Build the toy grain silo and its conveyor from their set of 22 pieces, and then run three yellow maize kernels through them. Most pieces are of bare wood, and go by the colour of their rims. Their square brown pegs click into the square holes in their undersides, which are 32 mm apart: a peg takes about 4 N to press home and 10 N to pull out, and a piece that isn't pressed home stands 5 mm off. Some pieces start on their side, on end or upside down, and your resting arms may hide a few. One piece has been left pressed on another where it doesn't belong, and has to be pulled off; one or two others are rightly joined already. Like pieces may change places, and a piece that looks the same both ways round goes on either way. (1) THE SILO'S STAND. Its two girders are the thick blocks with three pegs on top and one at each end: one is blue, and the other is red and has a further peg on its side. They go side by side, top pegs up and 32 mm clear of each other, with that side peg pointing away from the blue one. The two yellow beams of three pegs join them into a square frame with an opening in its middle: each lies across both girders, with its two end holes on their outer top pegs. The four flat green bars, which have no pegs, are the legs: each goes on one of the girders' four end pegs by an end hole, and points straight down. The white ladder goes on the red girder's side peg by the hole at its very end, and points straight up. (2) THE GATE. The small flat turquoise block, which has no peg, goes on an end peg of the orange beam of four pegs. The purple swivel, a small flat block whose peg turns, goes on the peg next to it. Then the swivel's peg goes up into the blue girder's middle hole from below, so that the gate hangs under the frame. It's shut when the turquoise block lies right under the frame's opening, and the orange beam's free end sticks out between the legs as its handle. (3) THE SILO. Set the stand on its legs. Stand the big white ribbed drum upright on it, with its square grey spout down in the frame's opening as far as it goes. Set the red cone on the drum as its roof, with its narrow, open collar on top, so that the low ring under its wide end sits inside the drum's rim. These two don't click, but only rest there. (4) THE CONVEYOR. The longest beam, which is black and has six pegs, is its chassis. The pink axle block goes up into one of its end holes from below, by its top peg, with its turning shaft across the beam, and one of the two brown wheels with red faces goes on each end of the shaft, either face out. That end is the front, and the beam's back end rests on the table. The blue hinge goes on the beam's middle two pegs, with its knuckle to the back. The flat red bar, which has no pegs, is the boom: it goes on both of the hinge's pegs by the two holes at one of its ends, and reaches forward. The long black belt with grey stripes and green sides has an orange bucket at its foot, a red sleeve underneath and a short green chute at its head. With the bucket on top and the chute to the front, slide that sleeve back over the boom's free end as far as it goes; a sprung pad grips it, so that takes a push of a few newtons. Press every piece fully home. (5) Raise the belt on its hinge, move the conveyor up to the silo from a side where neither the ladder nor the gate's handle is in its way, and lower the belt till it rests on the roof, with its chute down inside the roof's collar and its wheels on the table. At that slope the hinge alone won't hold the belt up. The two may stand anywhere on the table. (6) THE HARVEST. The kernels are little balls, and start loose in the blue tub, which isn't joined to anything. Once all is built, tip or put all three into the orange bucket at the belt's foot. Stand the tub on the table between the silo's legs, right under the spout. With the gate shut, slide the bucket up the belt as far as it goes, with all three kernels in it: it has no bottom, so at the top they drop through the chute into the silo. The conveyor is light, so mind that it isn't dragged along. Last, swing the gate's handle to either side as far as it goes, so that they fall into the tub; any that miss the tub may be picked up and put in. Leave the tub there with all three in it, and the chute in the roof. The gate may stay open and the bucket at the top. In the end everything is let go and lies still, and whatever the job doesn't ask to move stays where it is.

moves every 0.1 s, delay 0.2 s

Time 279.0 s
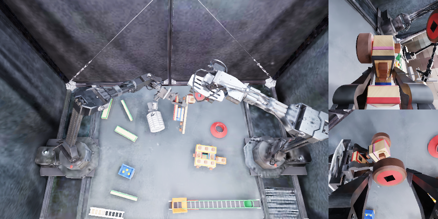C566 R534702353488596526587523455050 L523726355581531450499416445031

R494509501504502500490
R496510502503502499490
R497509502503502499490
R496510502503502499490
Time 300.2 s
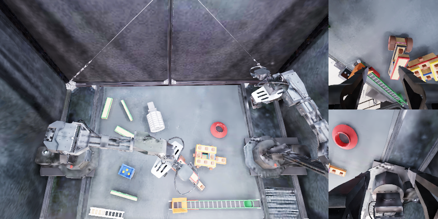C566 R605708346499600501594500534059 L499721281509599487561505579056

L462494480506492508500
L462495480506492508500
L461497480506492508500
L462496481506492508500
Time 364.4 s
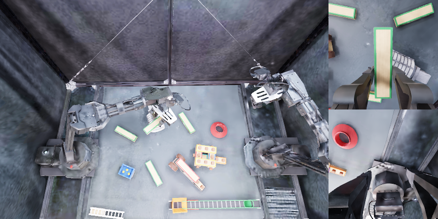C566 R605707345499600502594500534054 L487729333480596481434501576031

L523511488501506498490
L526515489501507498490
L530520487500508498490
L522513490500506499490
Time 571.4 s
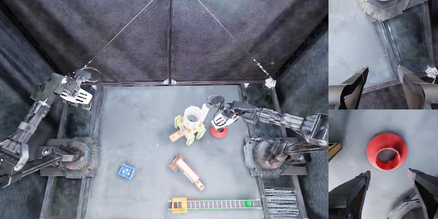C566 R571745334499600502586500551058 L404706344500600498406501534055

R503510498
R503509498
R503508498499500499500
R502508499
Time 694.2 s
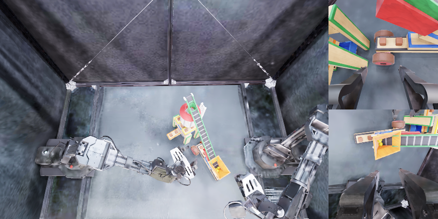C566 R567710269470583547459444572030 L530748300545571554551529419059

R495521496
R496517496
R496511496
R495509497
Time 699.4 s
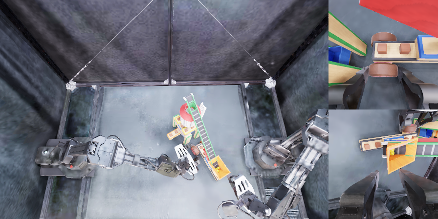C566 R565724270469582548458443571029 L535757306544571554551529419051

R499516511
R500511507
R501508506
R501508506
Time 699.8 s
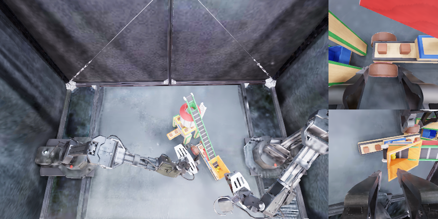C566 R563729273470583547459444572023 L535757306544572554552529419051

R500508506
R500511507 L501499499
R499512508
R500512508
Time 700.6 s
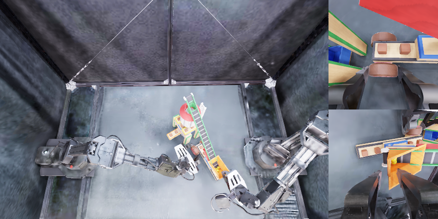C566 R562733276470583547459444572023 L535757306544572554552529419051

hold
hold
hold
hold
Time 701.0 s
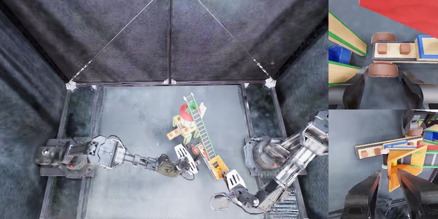C566 R561734276470583547459444572023 L535757306544572554552529419051

hold
hold
R501501501501500500477
R501501500500500500477
R501501500500500499489
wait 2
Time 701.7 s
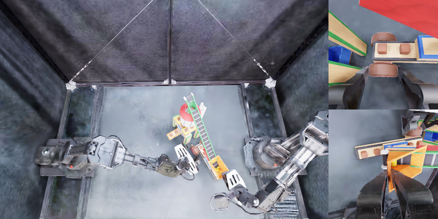C566 R561734276469583547459444572002 L535757306544572554552529419051

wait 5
R498497503
R496493507
R494489511
R493486512
R490482514 L500500497
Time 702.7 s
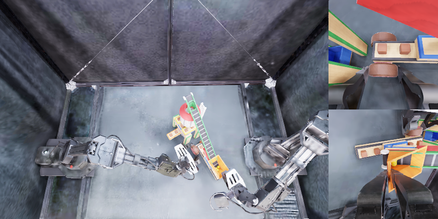C566 R561733277471583547457444571002 L535757307544571554552529420051

R489479517 L500499497
R488477519 L500499498
R487476520
R487476519
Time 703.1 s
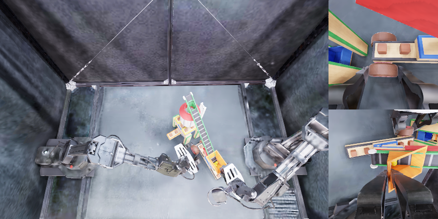C566 R559729281471583547457445571002 L535757307544571554552529420051

R488476520 L500499498
R488476519 L500500498
R488476519
R488476520
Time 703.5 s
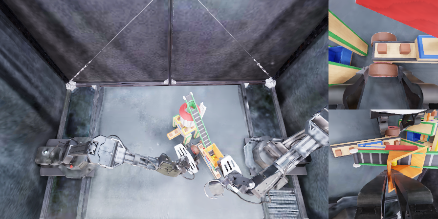C566 R555722287471583547457445571002 L535757307544571554552529420051

R487475520
R487475520
R488475519
R488476519
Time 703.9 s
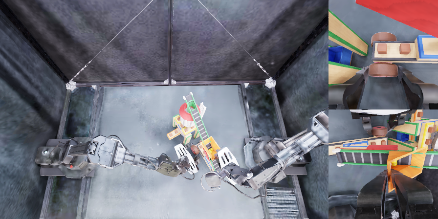C566 R551715294471583547457445571002 L535757307544571554552529420051

R488475520
R488475520
R488475519
R488475520
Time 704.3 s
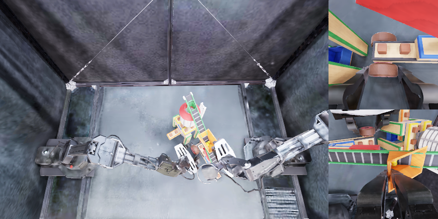C566 R547708300471583547457445571002 L535757307544571554552529420051

R488475520
R488475520
R488475520
R488475519
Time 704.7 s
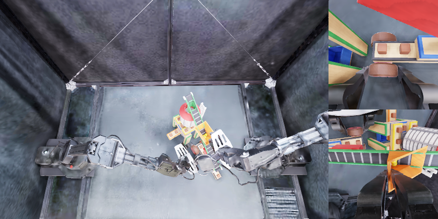C566 R543701307471583547457445571002 L535757307544572554552529420051

R488476519
R488476519
R488475519
R488475520
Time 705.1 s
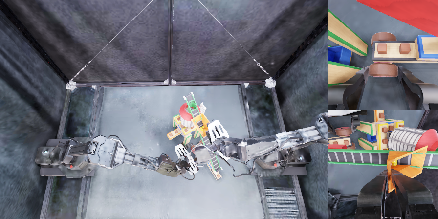C566 R540695312471583546457445572002 L535757307544572554552529420051

R488475519
R488476518
R489477517
R491481514
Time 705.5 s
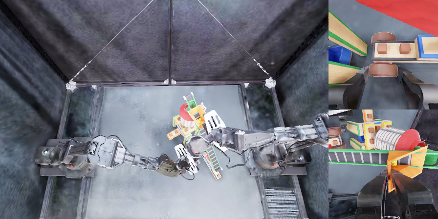C566 R536687319471584546457445572002 L535757307544572554552529420051

R493485512
R494486510
R494487510
R494487509
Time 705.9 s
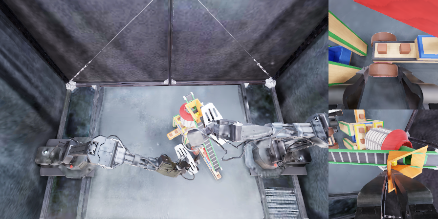C566 R533683323471584546457445572002 L535757306544572554552529420051

R494487510
R494487510
R494487510
R496490507
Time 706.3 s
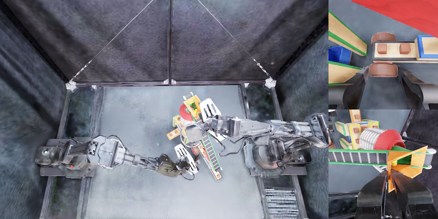C566 R532680326471584546457445572002 L535757306544572554552529420051

R498492505
R498494503
R498494502
R498494502
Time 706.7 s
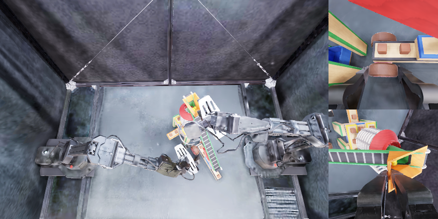C566 R531679327471584546457445572002 L535757306544572554552529420051

R499495502
R499496502
R499496501
R499497500
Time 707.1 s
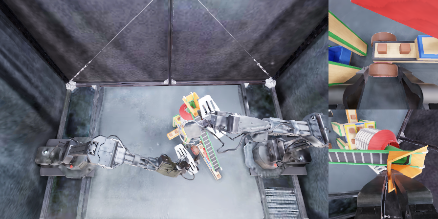C566 R531678328470583547457445572002 L535757306544572554552529420051

hold
hold
hold
hold
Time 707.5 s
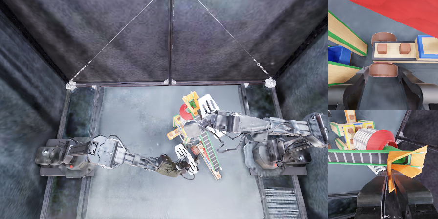C566 R531677328470583547458444571002 L535757306544572554552529420051

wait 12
R500500500500500500518
R500500500500500500518
R499498500500500501513
R499496500
R503485493
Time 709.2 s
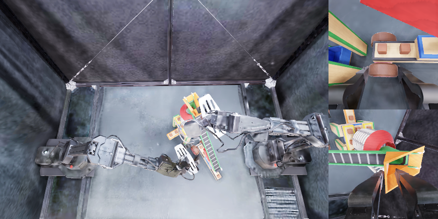C566 R530677328469583547458444571018 L535757306544572554552529420051

R508476486
R510481481502494496500
R510490481504488493500
R510504485505483489500
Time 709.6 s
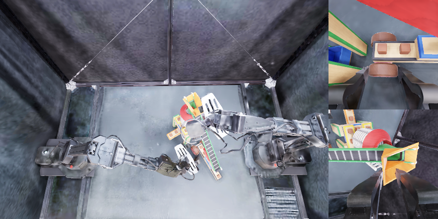C566 R532672325469582547459444571018 L535757306544572554552529420051

R509513489505482488500
R508520491506482487500
R507521491506481487500
R507519491506481488500
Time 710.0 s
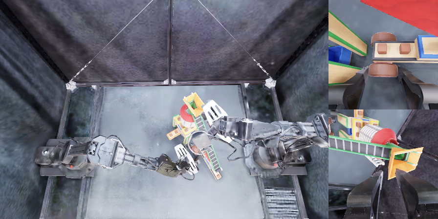C566 R534672321469583546441445559018 L535757306544572554552529420051

R507519491506481488500
R507519492506481488500
R507520491506481487500
R507519491506481487500
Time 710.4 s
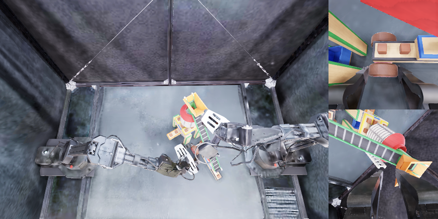C566 R535677318469584545423450539018 L535757306544572554552529420051

R507520491506481487500
R507520491506480487500
R507521491506481487500
R508521491506481487500
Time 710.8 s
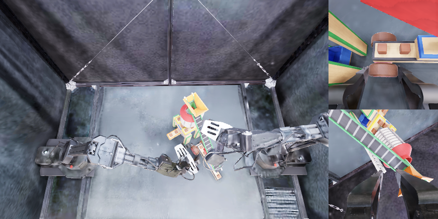C566 R536682315470584545410459517018 L535757306544572554552529420051

R508521491506481487500
R508520492506481487500
R508521492506481487500
R508521492506481487500
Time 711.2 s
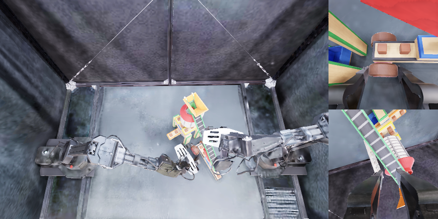C566 R538688312471585544405471493018 L535757306544572554552529420051

R508521492507480487500
R507521491507480487500
R508520492506482487500
R506515495504488490500
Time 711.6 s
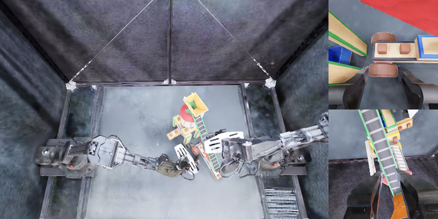C566 R539693309471585544406484470018 L535757306544572554552529420051

R505514498503492493500
R504515500502494494500
R503515500502494494500
R503515501502494494500
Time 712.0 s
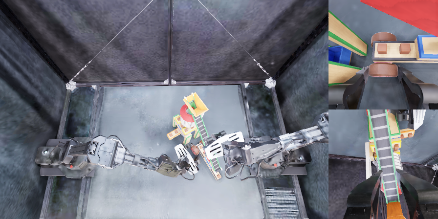C566 R540697307472585544410493457018 L535757306544572554552529420051

R503515502502495495500
R503516502502495495500
R503513502502496495500
R504510503502498495500
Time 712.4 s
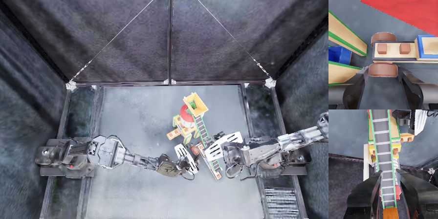C566 R540700307472586543412495452018 L535757306544572554552529420051

R504508503502499496500
R504508503502499496500
R504508503501499496500
R504508502501499496500
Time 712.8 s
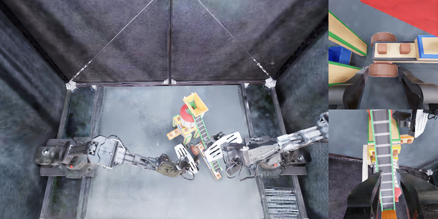C566 R539701307472585543413496450018 L535757306544572554552529420051

R503506502501500497500
R502504501
R501502501
hold
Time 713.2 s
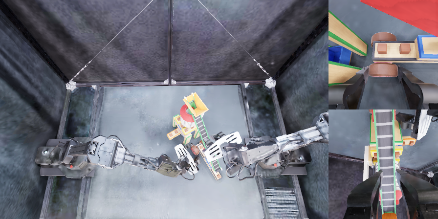C566 R540702307473586544414499450018 L535757306544572554552529420051

hold
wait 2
L500500500500500500514
L500500500500500500509
L499501500500500500508
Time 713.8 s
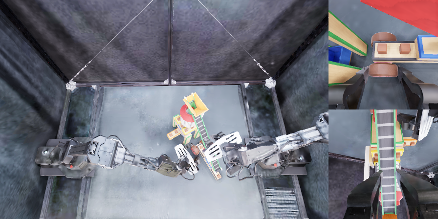C566 R540703308474586544414500450018 L535757306544572554552529420051

L496502501
R514504498495502500500 L493497497
R529509495490504500500 L490492494
R539511495487506501500 L490485490
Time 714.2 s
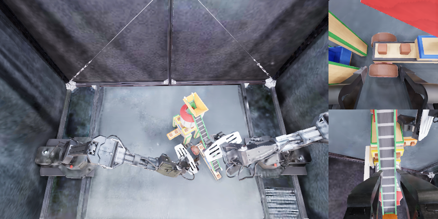C566 R540703308474586544413500450018 L535757307544571554552529420059

R527507496490505501500 L492488491
R527509496489506501500 L489487492
R532512496487507501500 L486483492499499501500
R534513496486507502500 L485482493498498501500
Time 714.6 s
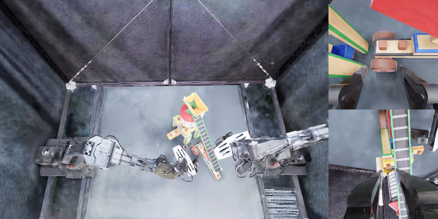C566 R551706307476591534411494454018 L533753304544571555551530420059

R528514499484508501500 L480478500495494499500
R522516501483508501500 L476474509491491497500
R515513502486507501500 L480478511492492497500
R511513503485507501500 L478480518491490498500
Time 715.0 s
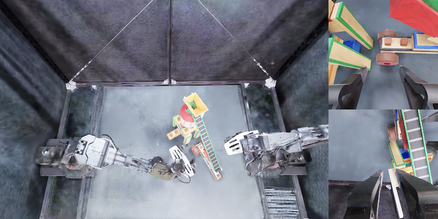C566 R562710307478595521408486464018 L528747302543573553555526421059

R508515504483507501500 L475480522490488498500
R506513505485508501500 L478483519491490498500
R504513506485508501500 L476482520491489498500
R501514506483508501500 L473482520489488498500
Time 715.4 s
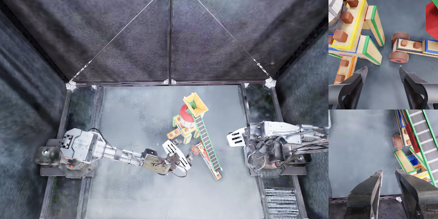C566 R566714309478597508406481472018 L522739306541576550563517424059

R500512507485508501500 L477484517491490498500
R498514509483509501500 L480498516492491499500
R497516509480508501500 L481511513493492500500
R497519514477511501500 L486513509495494500500
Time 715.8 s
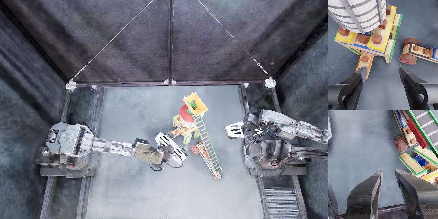C566 R567718314477597492404476485018 L514731313538580546573505431059

R497518514476512501500 L492508506497497500500
R496518513476512501500 L495505503
R496517513477512501500 L497504502
R495517514477511502500 L497504502
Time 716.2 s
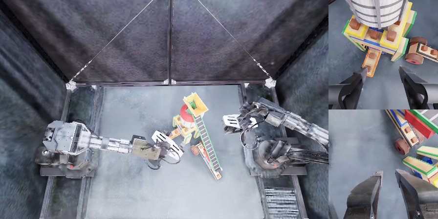C566 R567725320475593472403474502018 L511733316537582545576501435059

R494515514477511502500 L497504502
R492513517477511502500 L497504502
R490512518478511503500 L499502501
R485512521478511503500
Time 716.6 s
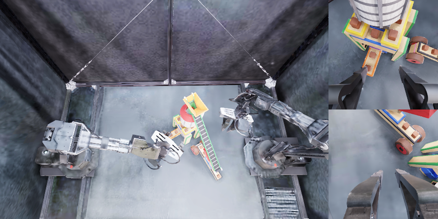C566 R567732325470582451405478521018 L510734316536582544576501435059

R481512523479511503500
R475511526479511503500
R471510528480511503500
R478506520486508502500
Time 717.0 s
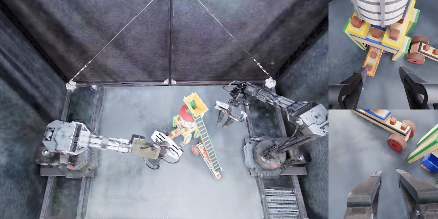C566 R562738332463567436408485537018 L510734316536582544577501436059

R475504519489507502500
R469503520489506502500
R463503524489507502500
R473500516492504501500
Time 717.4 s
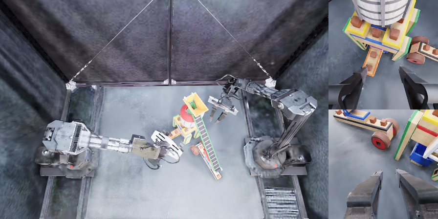C566 R555743340456555429412491547018 L510734316536582544577501436059

R471500514492504501500
R468501516491504502500
R467501516491504502500
R471499514493504502500
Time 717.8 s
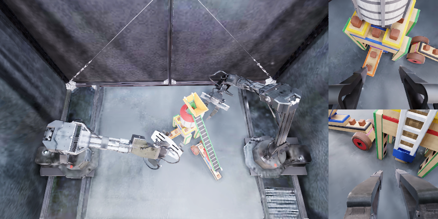C566 R546746346452547426415497553018 L510734316536582544577501436059

R477501505496503502500
R482503498497501502500
R485503494
R487501494
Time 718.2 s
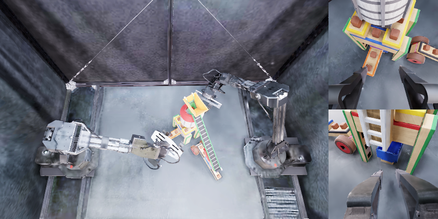C566 R538749350449540424418501557018 L510734316536582544577501436059

R488500496
R489500496
R490500495
R490499496
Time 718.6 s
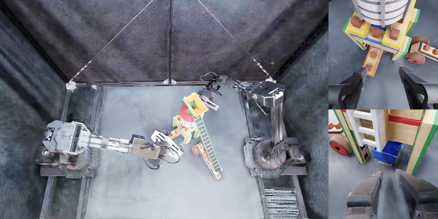C566 R536752348449540424418502557018 L510734316536582544577501436059

R491498495
R492496497
R494495497
R495494498
